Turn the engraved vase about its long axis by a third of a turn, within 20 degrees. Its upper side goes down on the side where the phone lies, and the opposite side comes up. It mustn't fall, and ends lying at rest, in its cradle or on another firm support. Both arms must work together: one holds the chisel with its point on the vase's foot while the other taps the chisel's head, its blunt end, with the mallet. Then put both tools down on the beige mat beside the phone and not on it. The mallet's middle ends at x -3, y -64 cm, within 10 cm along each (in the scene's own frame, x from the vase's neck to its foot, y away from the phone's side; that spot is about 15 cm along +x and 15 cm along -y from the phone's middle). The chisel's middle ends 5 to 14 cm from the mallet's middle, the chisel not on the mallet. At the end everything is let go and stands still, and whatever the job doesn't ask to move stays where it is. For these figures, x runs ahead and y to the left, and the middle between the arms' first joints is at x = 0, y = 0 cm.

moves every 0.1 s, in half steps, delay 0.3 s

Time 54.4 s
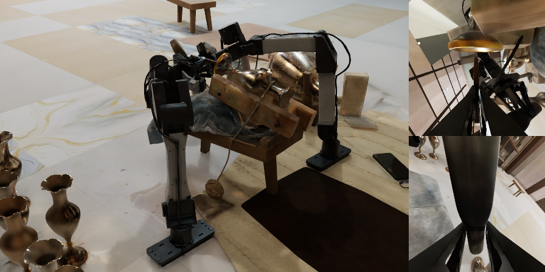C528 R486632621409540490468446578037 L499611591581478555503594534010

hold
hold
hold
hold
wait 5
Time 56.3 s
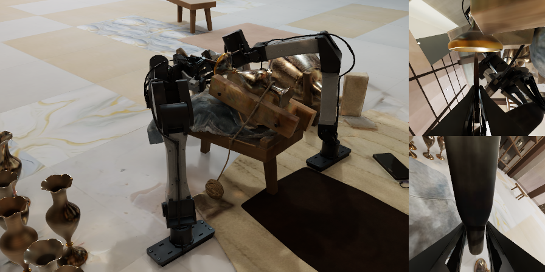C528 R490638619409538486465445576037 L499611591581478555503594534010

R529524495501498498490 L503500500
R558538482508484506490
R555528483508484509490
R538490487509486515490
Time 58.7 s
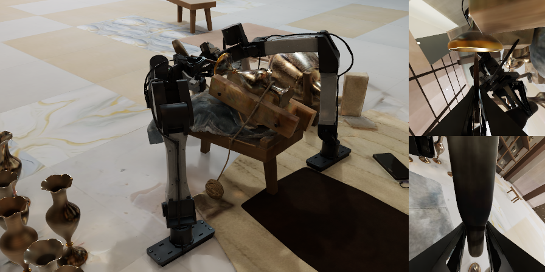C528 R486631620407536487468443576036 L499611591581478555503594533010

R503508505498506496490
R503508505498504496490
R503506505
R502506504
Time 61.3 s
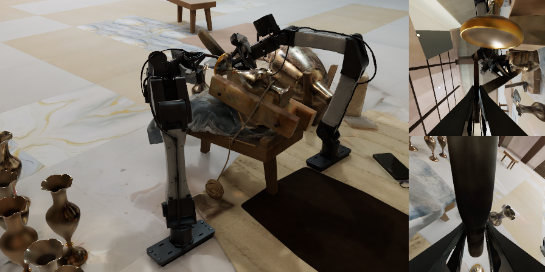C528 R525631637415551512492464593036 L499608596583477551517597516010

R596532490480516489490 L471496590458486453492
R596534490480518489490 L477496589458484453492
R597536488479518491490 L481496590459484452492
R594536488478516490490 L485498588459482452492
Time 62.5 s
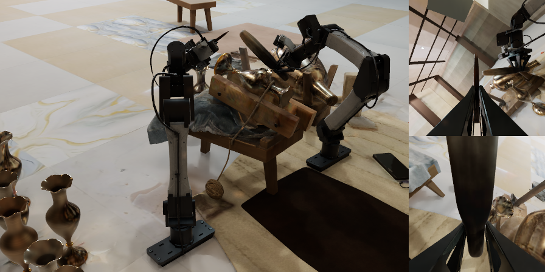C528 R573638644434566536533482593036 L509601617570467564562573470010

R577522475488512496490 L473514563478482477492
R572520471488512496490 L469514552484482482492
R568520470487510497490 L467514545490484487492
R565520467487510500490 L465514541493484489492
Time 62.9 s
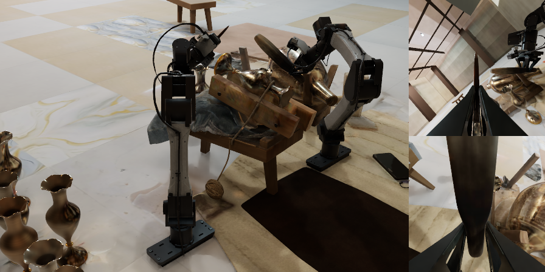C528 R587641646444571543546484587036 L511601621566467567568563464010

R563520469486512504490 L466514539493484492492
R559522468487512507490 L466514539495484493492
R555520470487512510490 L467514538495484493492
R551518474488512511490 L469512532497486495492
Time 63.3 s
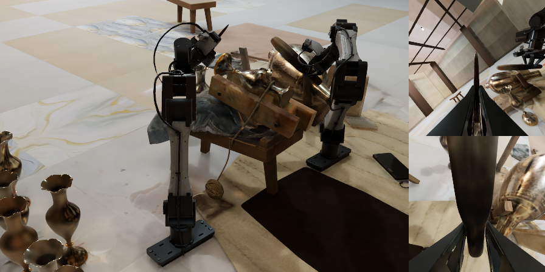C528 R603643646457575550561483578036 L511601622565467569570560463010

R550516476489512514490 L478508521498490496492
R546516478492512514490 L484500510500494497492
R545516479493512515490 L490492502
R543518481493510515490 L494492498
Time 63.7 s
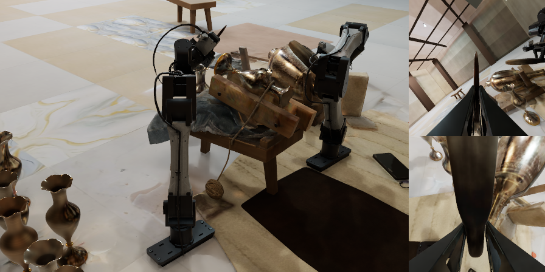C528 R619646644468579552573485567036 L509604626561468573574558464010

R545520479492508517490 L500496497
R543524478492506514490
R543530478492506514490
R543536475488504511490
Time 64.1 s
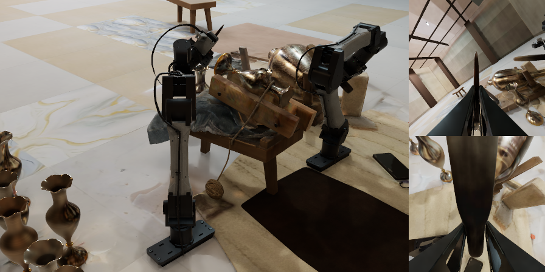C528 R633650643475581553582489557036 L507603627559467574575557466010

R546540475487504510490
R546546475485502509490
R544550474485502506490
R541554471483500505490
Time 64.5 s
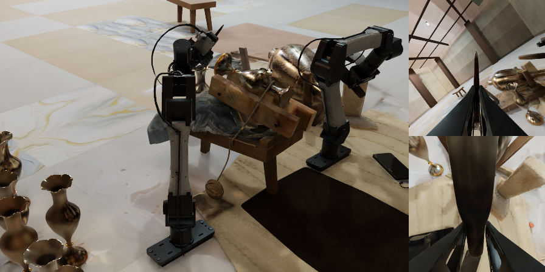C528 R646655641478584550586492551036 L507603627559467574575557466010

R537558470482500506490
R533566468479498507490
R531572468478498508490
R528580466477496510490
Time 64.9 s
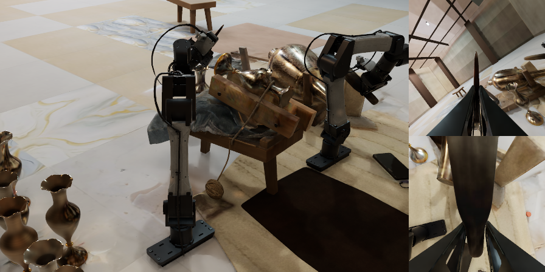C528 R658662639485588545588491547036 L507603627559467574575557466010

R524584463476496511490
R520586462474496510490
R516586461474496510490
R511588460474494510490
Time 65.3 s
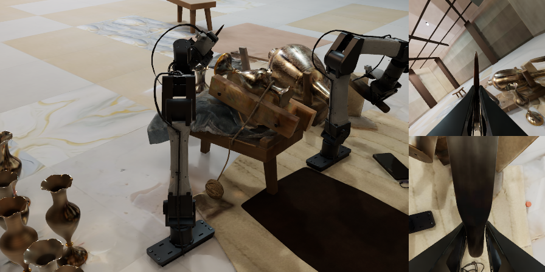C528 R669672636490593536588491547036 L507603627559467573575557466010

R513590459472494509490
R508592458472494509490
R503592458474494510490
R488570464480494512490
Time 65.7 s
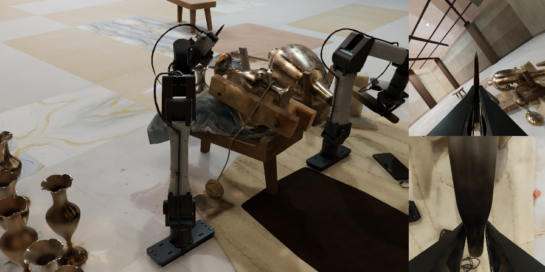C528 R678683633494597525588493547036 L507603627559467573574558466010

R481566467483494512490
R475562470484494513490
R471564469485494516490
R464564471487494520490
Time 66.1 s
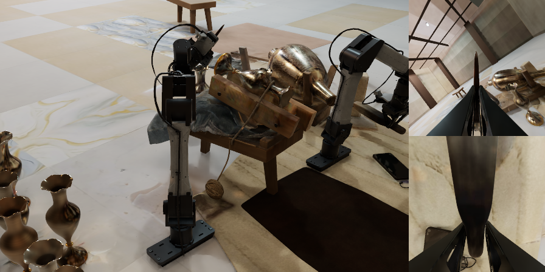C528 R684693630499599516587493548036 L507603627559467573574558466010

R459556475489494520490
R455550477491496521490
R452544477492496522490
R450540476492496522490
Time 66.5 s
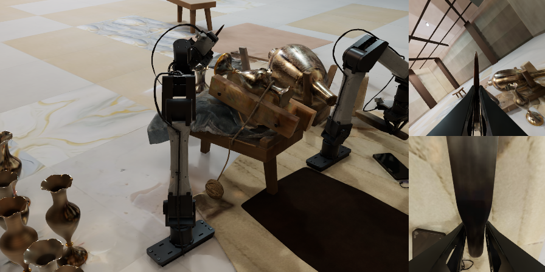C528 R687700629501599512587493549036 L507603627559467573574558466010

R448538476492496522490
R445540476494496523490
R443542478494496523490
R442540476493494525490
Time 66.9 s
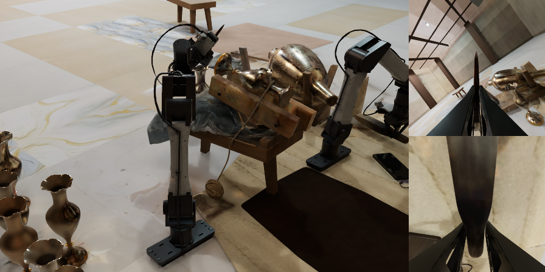C528 R688702628503599511587492549036 L507603627559467573574558466010

R443532478493494525490
R443526478494494523490
R443524478494496523529
R441524478493496525529
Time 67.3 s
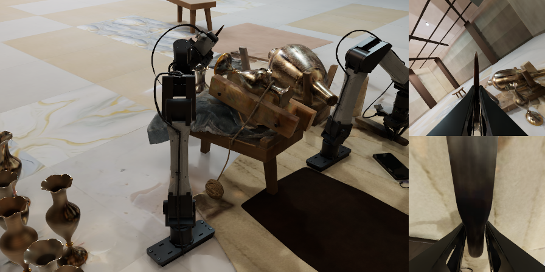C528 R688705628503599511587492549036 L507603627559467573574557466010

R441522478493496525525
R442520479493496525500
R451516481495496522500
R464510487496498517500
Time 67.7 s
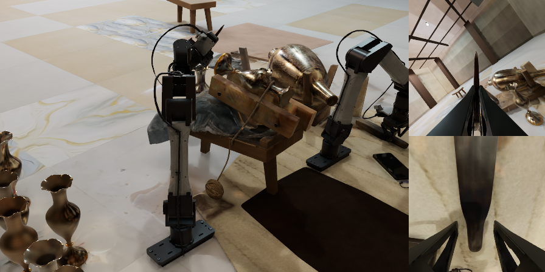C528 R687706628502599511587493549063 L507603627559467573574557466010

R473508492497498513500
R481506495498500509500
R487502497
R494500501
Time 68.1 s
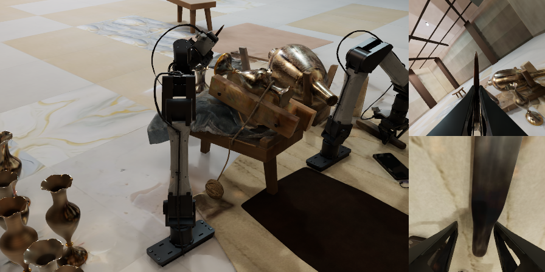C528 R682707626494599509586500551063 L507603627559467573574557466010

hold
R503498503
R503498503
R503498503
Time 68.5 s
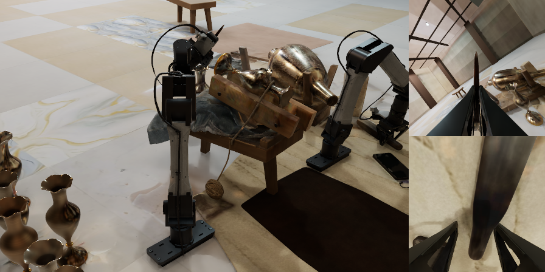C528 R680708625491599508586503551063 L507603627559467573574557466010

R503498503
R504498501
R504498501
R504498501
R503498503
R504462508501500498508
R504424514501500498508
R484390526504504498505
R463370540507504498500
R429386540507506503500
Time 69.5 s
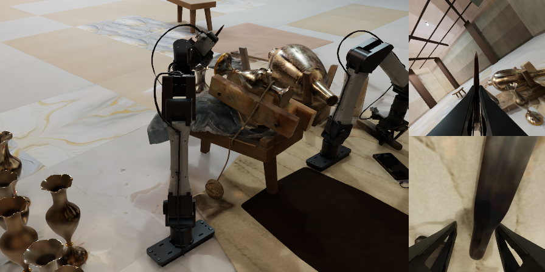C528 R680706625489599508586505550071 L507603627559467573574557466010

R416406535507506508500
R413428525505508509500
R420436523505510509500
R423442520507510508500
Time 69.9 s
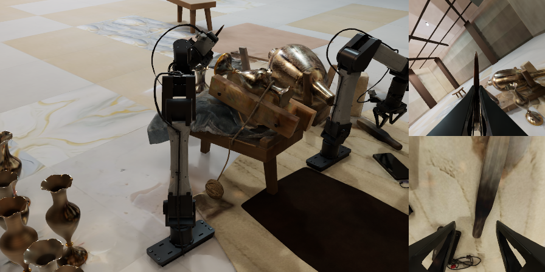C528 R673688632492599512587501550072 L507603627559467573574557466010

R421446519507510508500
R418448516508510506500
R415452514508508506500
R413456510508508509462
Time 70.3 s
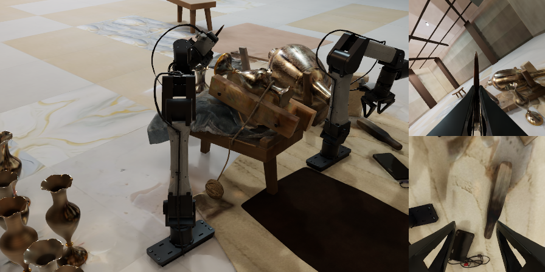C528 R661679635489598516588503547072 L507603627559467573574557466010

R413460510507508511462
R414462508508510512481
R413462507510510510500
R414462505511510509500
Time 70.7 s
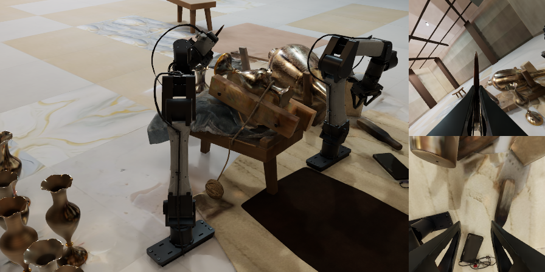C528 R648672637487597520589502546035 L507603627559467573574557466010

R415460506512508510500
R418460509514508511500
R419458512516506513500
R422456514518506512500
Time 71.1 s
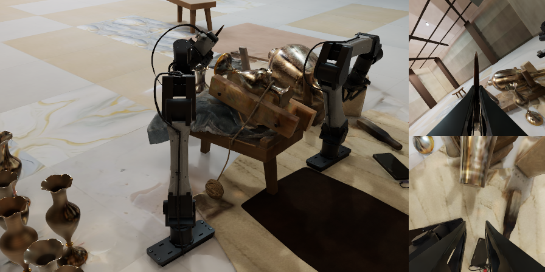C528 R634666638484595526589503545034 L507603627559467573574557466010

R424450518521506512500
R427444521524504512500
R429440525527502514500
R429434528530502514500
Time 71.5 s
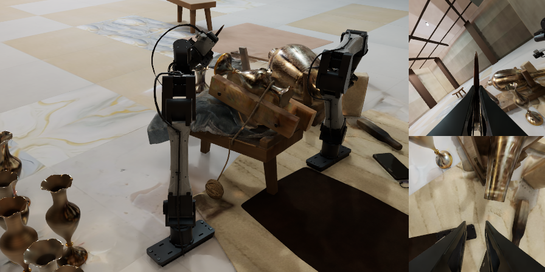C528 R619660639477592532588506547034 L507603627559467573574557466010

R431430532533502516500
R431426535536500519500
R433424536538500520500
R430420536541496523500
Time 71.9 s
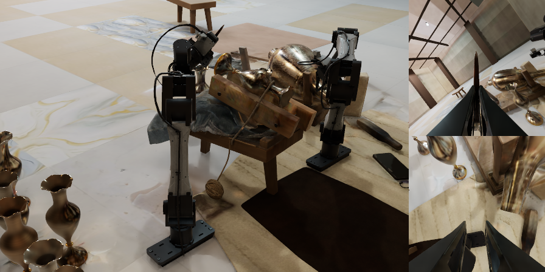C528 R607655638470588537585508551034 L507603627559467573574557466010

R426418535541494525500
R426414535543494529500
R424412534543494532500
R424412531545494533500
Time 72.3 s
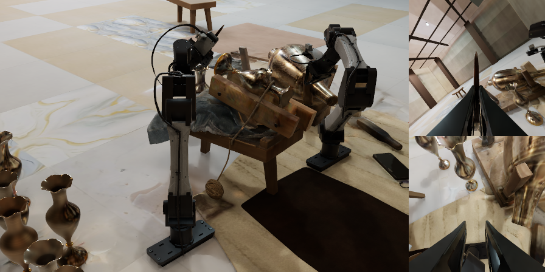C528 R596648638459580544581510558034 L507603627559467573574557466010

R424416531544492535500
R423420528544492538500
R423418528546494542500
R420414526548494546500
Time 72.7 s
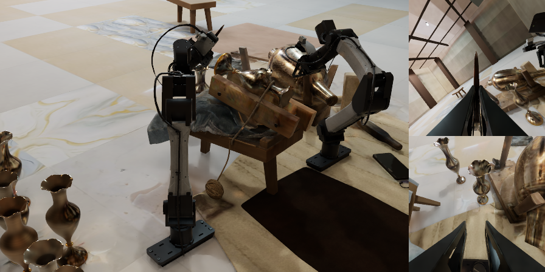C528 R583640637443567548573513567034 L507603627559467573574557466010

R422406524550494550500
R423402525551494554500
R423394525552494557500
R423388523552494560500
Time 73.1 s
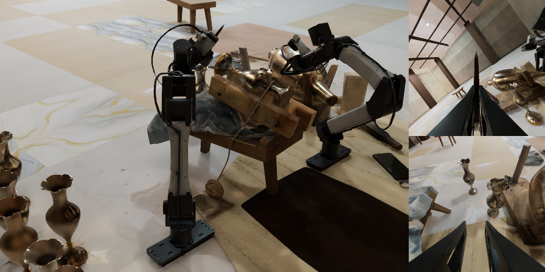C528 R571637636429551548563515576034 L507603627559467573574557466010

R422380517552494563500
R424372511554494564500
R425366507553492565500
R426364502550492566500
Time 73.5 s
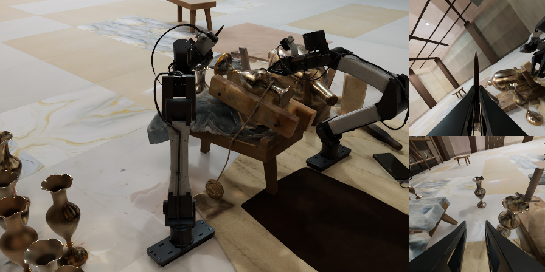C528 R558633635416530546551515584034 L507603627559467573574557466010

R430366498549492567500
R434366486547492569500
R441364478548492572500
R449362467546492573500
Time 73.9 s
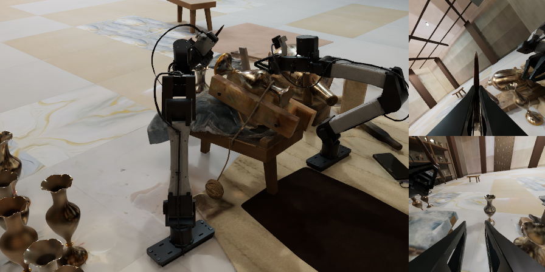C528 R544627634408506539540510591034 L507603627559467573574557466010

R460364460546492573500
R487380469537498563500
R501382467534500563500
R506390467531502561500
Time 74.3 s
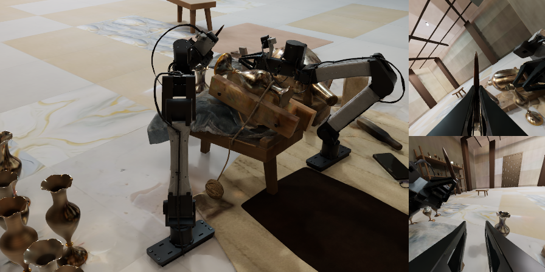C528 R529622630405484528528504596034 L507603627559467573574557466010

R501408467527500555500
R502422476521502548500
R511422483519504543500
R514422486514506540500
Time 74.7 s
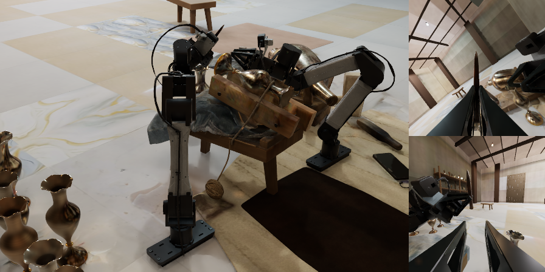C528 R523615624409464520522498598034 L507603627559467573574557466010

R514422488514506537500
R518426491511506534500
R512422497509506530500
R507420501507508529500
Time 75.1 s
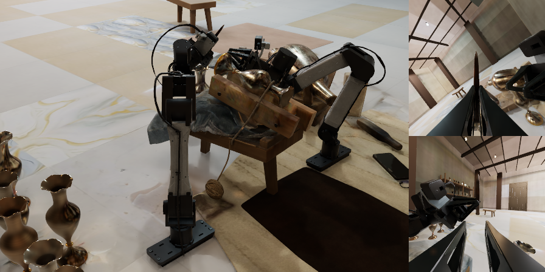C528 R520613622412455516520494598034 L507603627559467573574557466010

R509424502506508528500
R513436503504508524500
R520448503504508521500
R520448503504508521500
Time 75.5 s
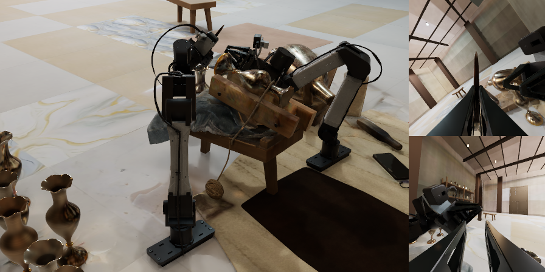C528 R519610621414452514520493598034 L507603627559467573574557466010

R520448503504506521500
R520448503504506521500
R519454502503506518500
R514468501502504514500
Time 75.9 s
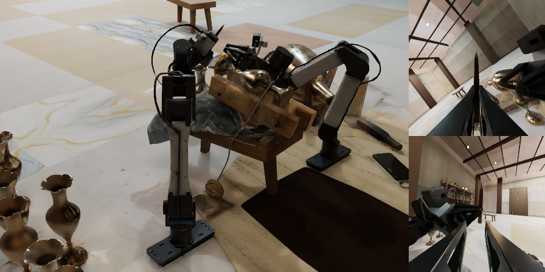C528 R519609621414451515521493598034 L507603627559467573574557466010

R508484499501502508500
R503494500
hold
R497504500
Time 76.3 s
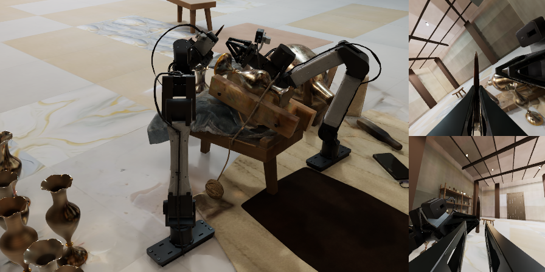C528 R521603622419444516524494597034 L507603627559467573574557466010

R497504500
R497504500
R497504500
R497504500
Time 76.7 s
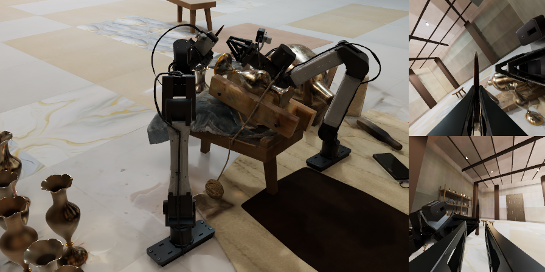C528 R521603622419443516524494597034 L507603627559467573574557466010

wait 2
R483492505498498499500
R470484512497498497500
R473486512
R473490512495496496500
R474496510494496495500
R470494512494496495500
R477498510495496496500
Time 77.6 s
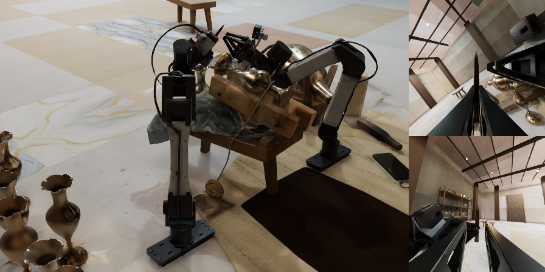C528 R518599623420442516524494597034 L507603627559467573574557466010

R481500508495498496500
R482502506497498495500
R482498506
R481498508
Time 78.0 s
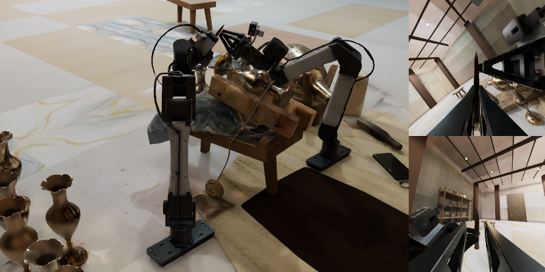C528 R514597624420442516523496597034 L507603627559467573574557466010

R481498508
R485504506
R491508505
R495508503497498497466
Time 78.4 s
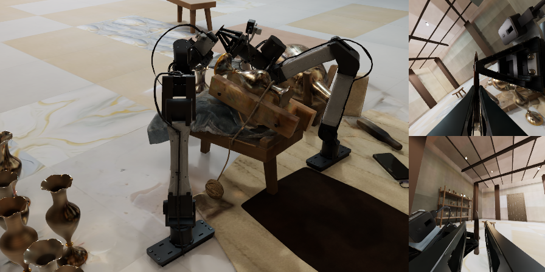C528 R512595625420443516523496597034 L507603627559467573574557466010

R495508503497498497466
R495508503497498497487
R496508502498498496492
R496506502498498496492
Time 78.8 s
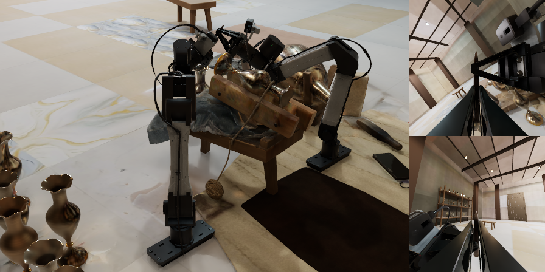C528 R511595625420443517523496597009 L507603627559467573574557466010

R496508502498498496492
R494508501 L500498500500500500524
R496506499 L500498500502500501524
R497504497 L500500500502500501518
R504496498
R508490499502502507492
